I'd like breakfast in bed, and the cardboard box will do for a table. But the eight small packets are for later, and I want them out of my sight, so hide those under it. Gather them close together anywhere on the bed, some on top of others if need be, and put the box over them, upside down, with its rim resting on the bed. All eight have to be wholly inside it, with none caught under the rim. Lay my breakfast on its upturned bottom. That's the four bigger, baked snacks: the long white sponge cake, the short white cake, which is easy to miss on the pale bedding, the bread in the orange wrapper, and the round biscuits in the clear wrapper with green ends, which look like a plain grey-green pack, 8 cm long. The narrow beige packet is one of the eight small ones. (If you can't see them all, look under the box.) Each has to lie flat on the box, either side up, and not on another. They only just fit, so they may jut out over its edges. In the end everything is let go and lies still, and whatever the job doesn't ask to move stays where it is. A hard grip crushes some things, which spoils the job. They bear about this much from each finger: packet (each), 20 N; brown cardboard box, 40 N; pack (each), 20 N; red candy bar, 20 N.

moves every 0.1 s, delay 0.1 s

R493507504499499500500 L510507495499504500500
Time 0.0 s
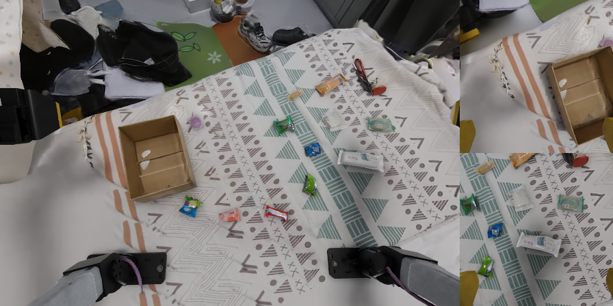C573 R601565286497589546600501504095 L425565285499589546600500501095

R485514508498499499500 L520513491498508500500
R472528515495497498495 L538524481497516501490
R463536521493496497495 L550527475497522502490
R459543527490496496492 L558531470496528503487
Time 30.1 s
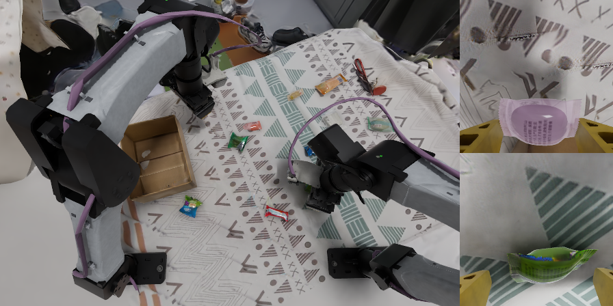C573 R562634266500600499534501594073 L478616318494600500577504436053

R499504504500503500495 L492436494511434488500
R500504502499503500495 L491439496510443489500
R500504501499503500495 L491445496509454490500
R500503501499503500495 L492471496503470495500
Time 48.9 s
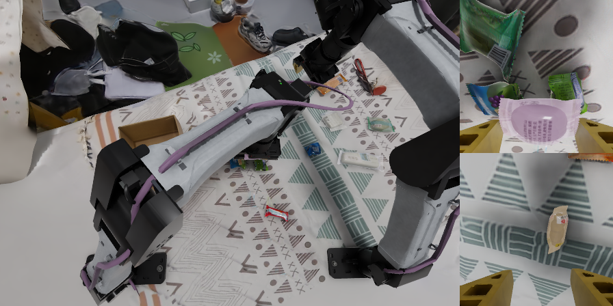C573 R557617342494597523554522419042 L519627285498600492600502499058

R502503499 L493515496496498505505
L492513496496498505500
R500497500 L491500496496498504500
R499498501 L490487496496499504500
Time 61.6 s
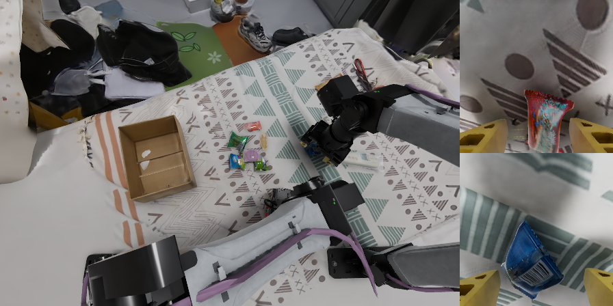C573 R567635292500600499575499434059 L534635248498600499475498403043

R499508504501497500495 L500505498500500500495
R500508502500498500495 L499505498500500500495
R500508500499498500495 L498505498500500500495
R501508499499499499495 L498505498500500500495
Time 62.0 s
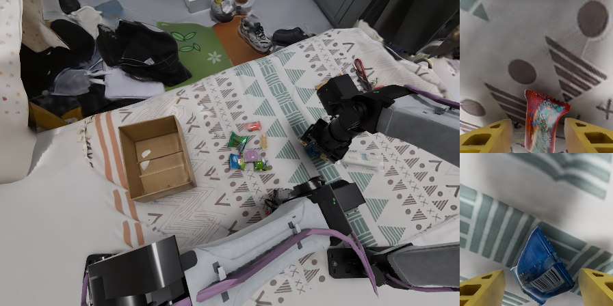C573 R566636293499600501576501436052 L534635248500600498475498403036

R501506498498499499495 L497505499501500501495
R501503499499500500495 L497505500501500501495
R501502499499500500495 L497505500501500501495
R501501499499500500495 L497505501501500501495
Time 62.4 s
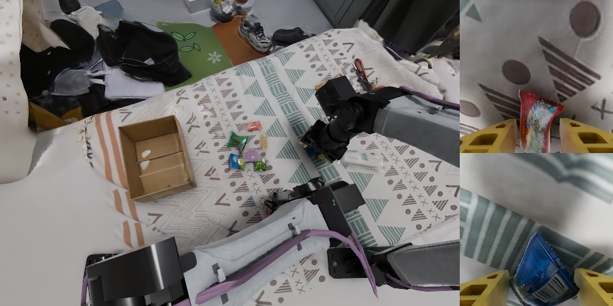C573 R566637293499600500577501436046 L534635247499600498475498403030

R500501499499500500495 L498505502501500501495
R500501499499500500495 L498505503502500501495
R500501499499500500495 L498505503502500501495
R501501499499500500495 L498505504502500501495
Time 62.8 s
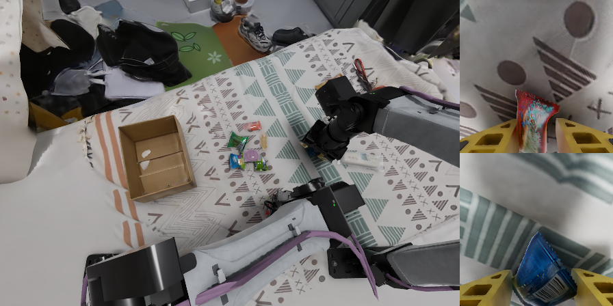C573 R567637293499600500577501436042 L534635247499600497474497403025

R500501499499500500495 L498505504502499501495
R500501499500500500508 L498505504502499501495
R500501499500500500508 L498505504502499501508
L498505503
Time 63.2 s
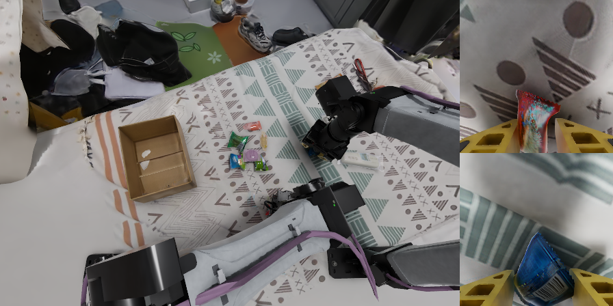C573 R567637293499600500577501436040 L534635247499600497474497403025

R501490499 L498505503
R501478499 L498504503
R506464502499485499500 L498492504
R511451504500469500500 L498479505
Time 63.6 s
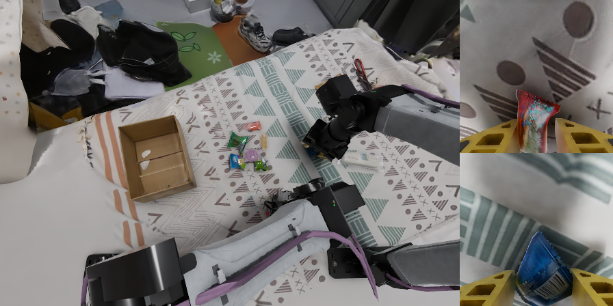C573 R567635293500600498578499438038 L534635247499600497474497403025

R516448509501454500508 L493466524502482500500
R519451508502445501500 L490455542502464499500
R519458506501449500500 L483460557501445499500
R519463506501456500508 L477470564500434500500
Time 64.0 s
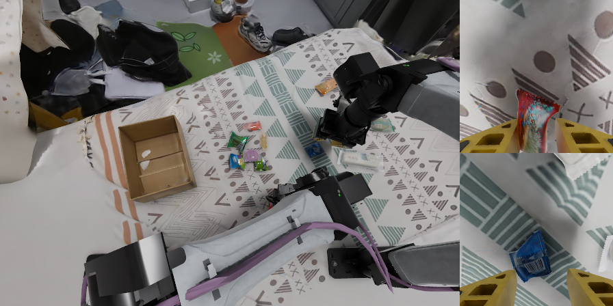C573 R573624297500600498597500476037 L535627256503600500499500400025

R512472503502470501500 L474481560499429501500
R505479501502482501500 L477487554498427502500
R500485498502490501508 L479491552498426501500
R497486500503494501500 L479492553498425501500
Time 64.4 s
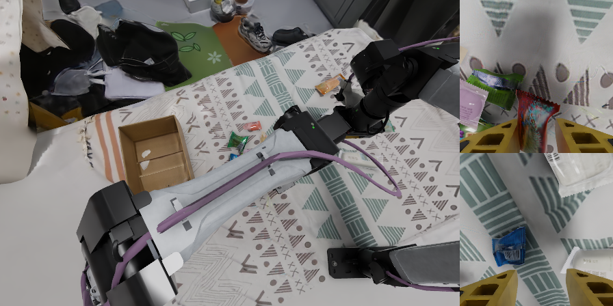C573 R577620297500600496600500499035 L529624279504600502571499429025

R497486502504497501500 L477491557498427500500
R497486502504498501508 L477490561498428500500
R497486503504499501500 L478494550498444500500
R497488503504499501500 L480499536497459501500
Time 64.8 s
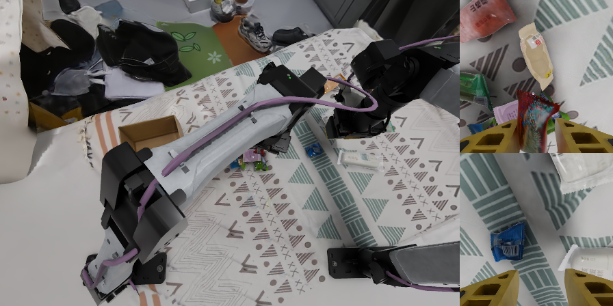C573 R577618297500600497600500501033 L525623298506600505598495481025

R498493502503500501508 L484499514496477503500
L490496504497487503500
L493494497498494502500
R499502500499500500508 L494492497499496502500
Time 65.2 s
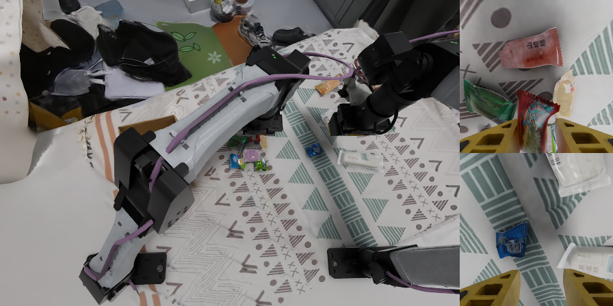C573 R577616298499600500600501502031 L522625302504600503600496500025

R499502500 L494492497499497502500
R499502500 L494492497
R499502500499500500508 L495493498
R499502500 L497494500
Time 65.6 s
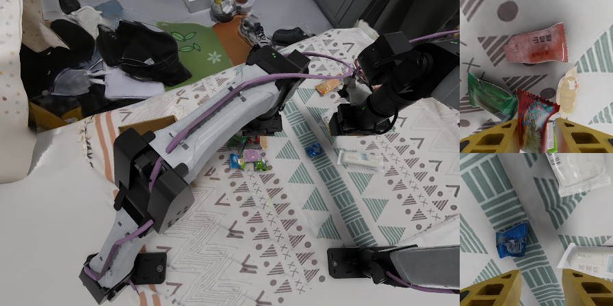C573 R577616298499600500600501502029 L521624302502600502600498502025

R499502500 L498495501
R499502500499500500508 L500496501
R499502500 L500498501
R499502500
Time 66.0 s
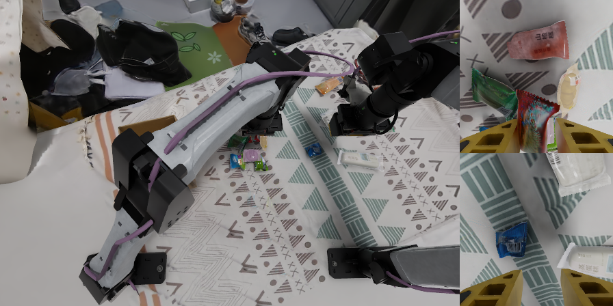C573 R577616298499600500600501502027 L521623301502600502600498502025

R500502500500500500508
R500502500
R500502500
R500502500500500500508
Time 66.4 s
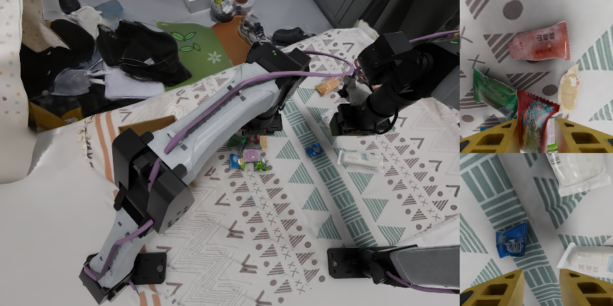C573 R577616298499600500600501502026 L521623301502600502600498502025

R500502500
R500502500
R500502500500500500508
hold
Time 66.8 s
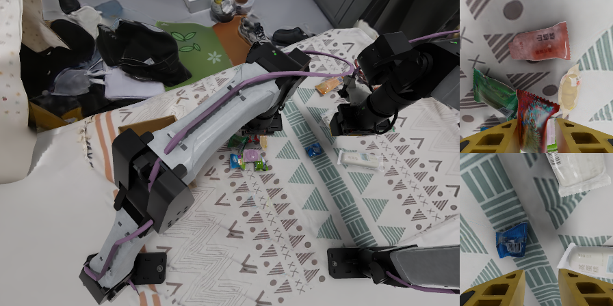C573 R577616298499600500600501502024 L521623302501600502600498502025

hold
R500501499499500500508
hold
hold
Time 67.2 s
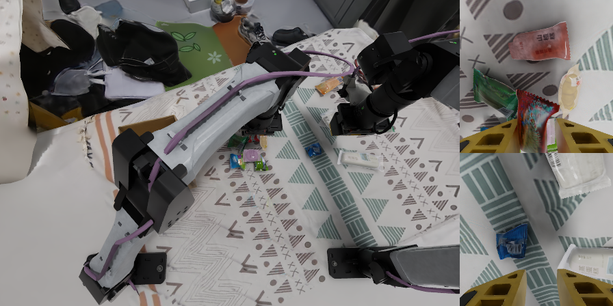C573 R577616299499600500600501502022 L521623302502600502600498502025

R500500499499500500508
hold
hold
R500499499500500500508
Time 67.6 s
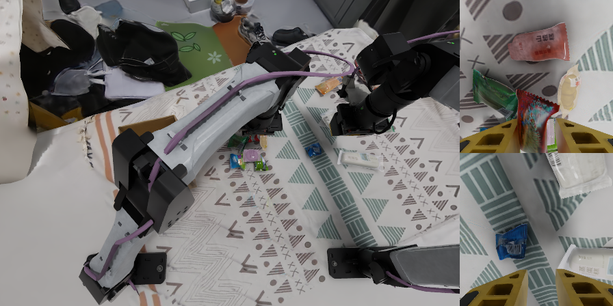C573 R577617298499600499600501502020 L521623302502600502600498502025

hold
hold
R500499500500500500508
hold
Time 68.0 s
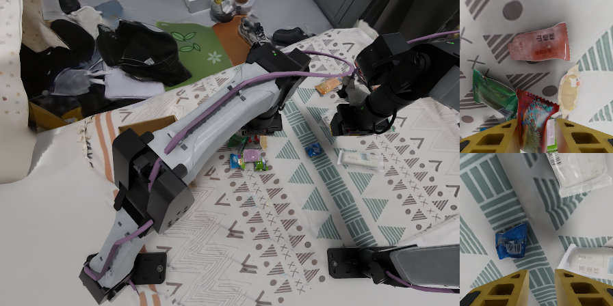C573 R577617298499600499600501502018 L521624302502600502600498502025

hold
R500499500500500500508
hold
hold
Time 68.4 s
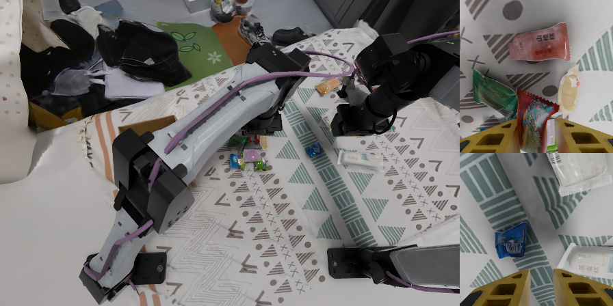C573 R577617298499600499600501502016 L521624302502600502600498502025

R500499501501500500508
hold
hold
R500499501501500500508
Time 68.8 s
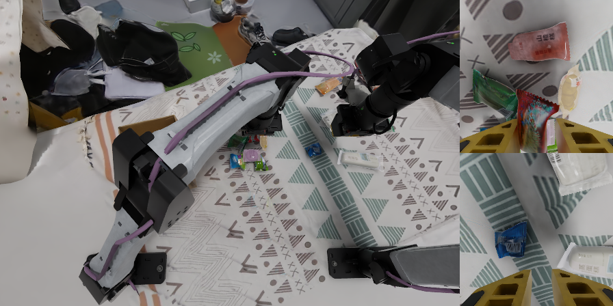C573 R577617298499600499600501502015 L521624302502600502600498502025

hold
hold
hold
hold
R500500501501500500540 L500502500
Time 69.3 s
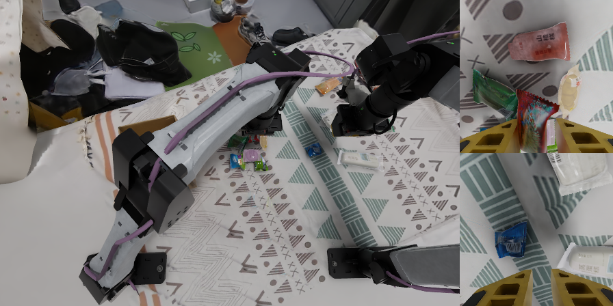C573 R577617298499600499600501502013 L521624302502600502600498502025

R500500501501500500540 L500505500499500501500
R500500500500500500531 L500513500498500501500
R500500499500500500511 L500519501497500502500
R500500499500500500506 L500526501497500502500
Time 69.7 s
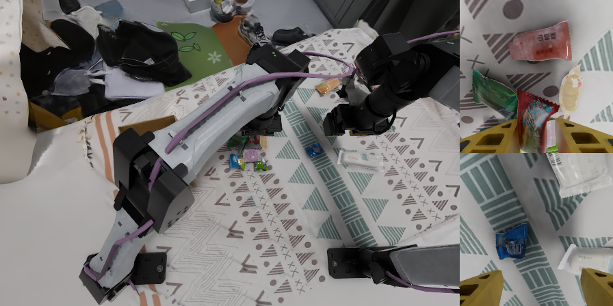C573 R577617298499600499600501502063 L521624302501600502600499502025

L501533500497500502500
L501532499497500503500
L501526499497500502500
L501519501498500501514
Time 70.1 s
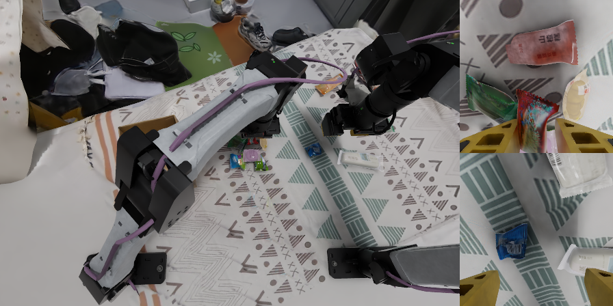C573 R576617298499600499600501502063 L521628302501600502600499502027

L500517500498500502510
L500514499498500502500
L500510498498500502500
L500498499
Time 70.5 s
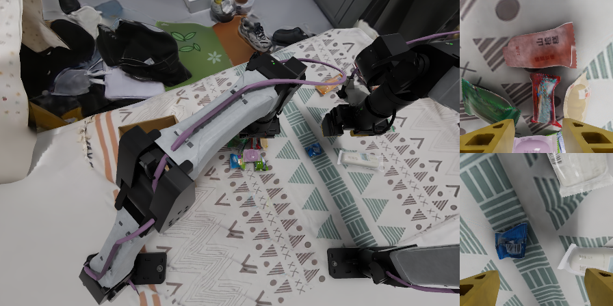C573 R577617298499600499600501502063 L521629302501600502600499502035

R500498500 L499486500
R492505494500499496500 L499469500501500499500
R485511489500498493500 L497458498503500497500
R479519484500497488500 L488450493502497495500
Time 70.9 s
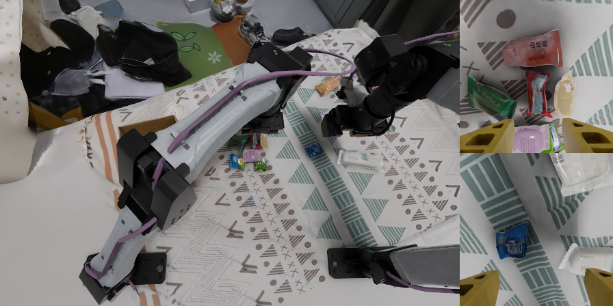C573 R574618296502600499600499504063 L522623303502600503600498502035

R480524484501498484500 L484434493504493491500
R488530490503500486500 L465434488499485491495
R495536496503502489500 L445446484492478494495
R502539503503504493500 L428472480483471498495
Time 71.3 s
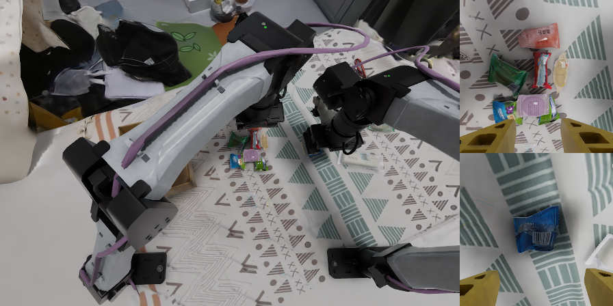C573 R566626289513599499599487511063 L514604300510599506599490512031

R504539507502504495500 L424491477478467499495
R504529508502503497495 L424500473476462498495
R503518507501503498495 L427498471476459495495
R503509506501502498495 L428493472478454493495
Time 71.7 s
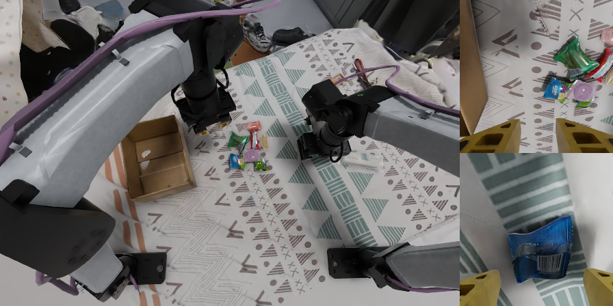C573 R567634290515599500598485509059 L486604294509599487587498549024

R504507504500502498495 L429490472479451492495
R504507503499502497495 L432491472480448491495
R505507502499502497495 L435493472481447489495
R504506501499502497495 L440494474483448489495
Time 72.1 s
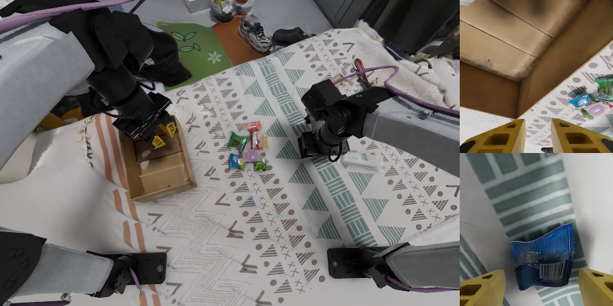C573 R567635291516599501598484508051 L457603286528594479543507590016

R503503501499501499495 L444493476485449488495
R501501501500501499495 L448493478488451488495
R500500501500500500495 L450494479489453488495
R500500501500500500495 L453501480490459489495
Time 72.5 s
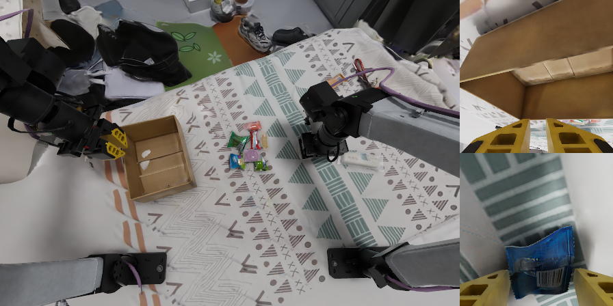C573 R567636291517598500598483507045 L438603280543589488498514599009

R500499501500500500495 L455509482491464489500
R499499501500500500495 L472520487493478491500
R499499501500500500495 L486528493496488494500
R500499501500500500495 L499521500498496495500
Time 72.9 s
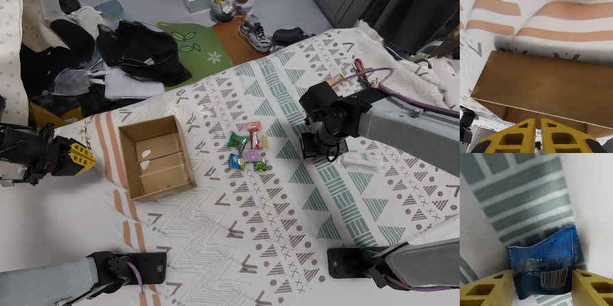C573 R567636291517598500598483507038 L424608275550586496470522593004

R500499500500500500495 L503513503499498496500
R500500500500500500495 L503504504500499496500
R500500499500500500495 L504502501499499496500
R500500499500500500495 L505501499498499496500
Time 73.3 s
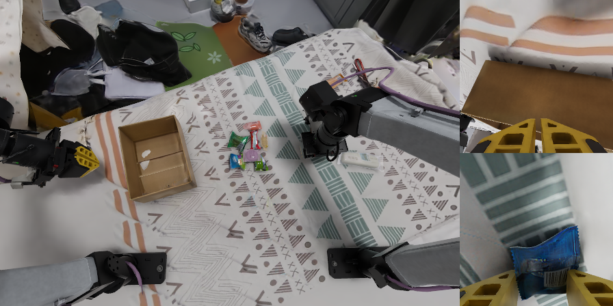C573 R567636291517599500598483507032 L424611276550586497470521593004

R500500499500500500495 L505501499498499495500
R500500499500500500495 L505501498498499496500
R500500499500500500495 L504501498498499497500
R501500499500500500495 L503499497
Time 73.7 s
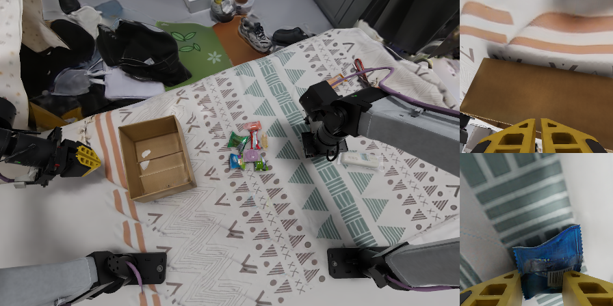C573 R567636291517599500598483507026 L425611276553585497470522593004

R501500499500500500495 L502499498
R501500500500500500495 L501499498
R501500499500500500495 L501499498
R501500500500500500508
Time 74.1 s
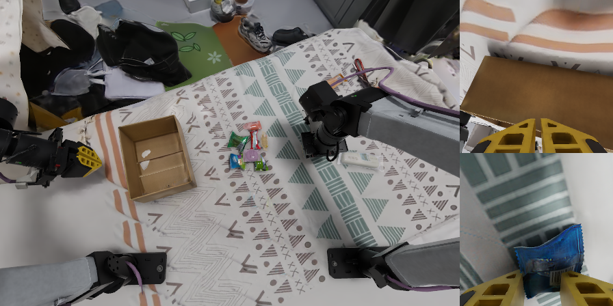C573 R567636291517599500598483507024 L425611276553584497470523593004

hold
hold
hold
R499487500
R498473500
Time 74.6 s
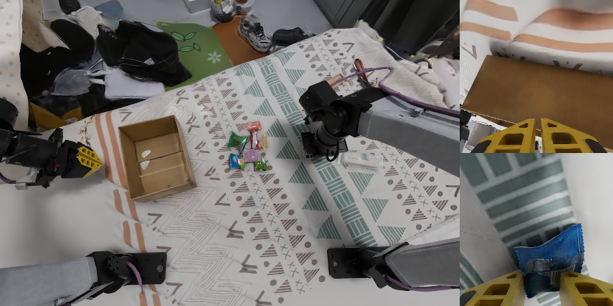C573 R567635291517598500598483507023 L426611275554584496470523592004

R477460503501500501500
R456450506502500502508
R432456508503500503500
R420472503501500503500
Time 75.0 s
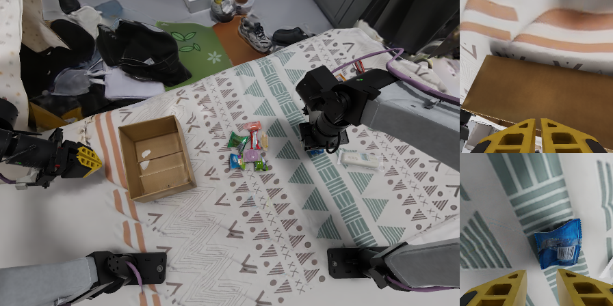C573 R552620297514599508599486508021 L426611275554584496470523592004

R421490498497502501508
R500500500500500500500
R500500500
R512497499500501500508
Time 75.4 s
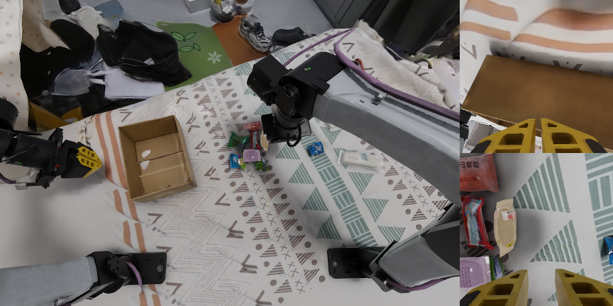C573 R544622295516599505598484509020 L426611275554584496470523592004

R490488508503499502500
R486493504503497503500
R491497500501498501508
R493499499
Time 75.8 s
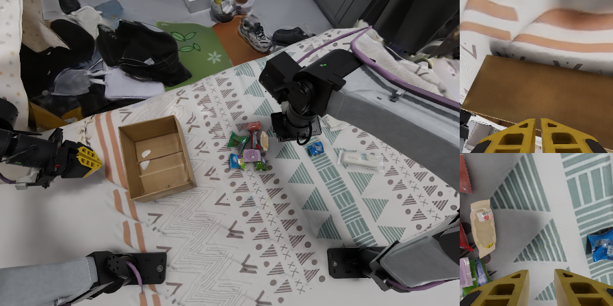C573 R543619298514599508599485508018 L426611275554584496470523592004

R494499499
R494499500500498501508
R496499501
R498499501
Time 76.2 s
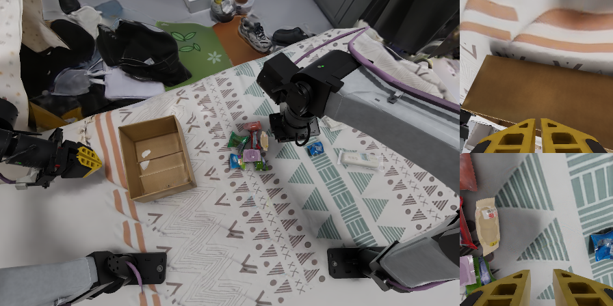C573 R542619298513599509599486509016 L426611275554584496470523592004

R499501500499500500508
hold
R500502499
R500501498499500500508
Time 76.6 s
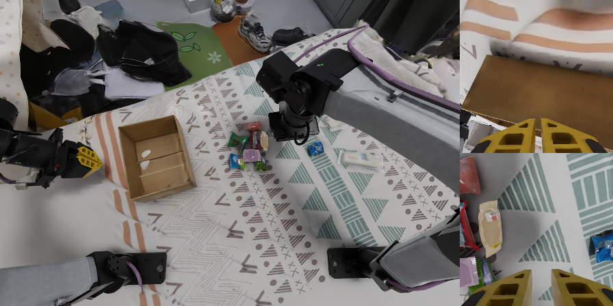C573 R542619298514599509599486509014 L426611275554584496470523592004

hold
hold
hold
hold
R514500497499500501522
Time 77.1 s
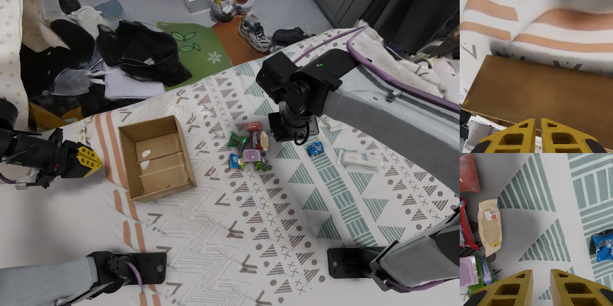C573 R542619298513599508599486509013 L426611275554584496470523592004

R527500494498499502522
R550500488495499505540
R567494488495500509530
R563489491497500510516
